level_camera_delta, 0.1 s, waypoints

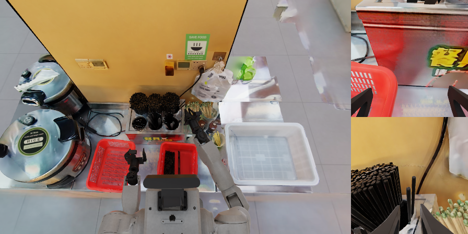R 68 1139 601, -36 3 93, 88 33 33, 24. L -268 1280 375, -2 38 92, 100 -1 3, 89. Camera 1444, -1 90 44, 100 1 0

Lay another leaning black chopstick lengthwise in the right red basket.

R500501500499500499501 L502499501500500500499
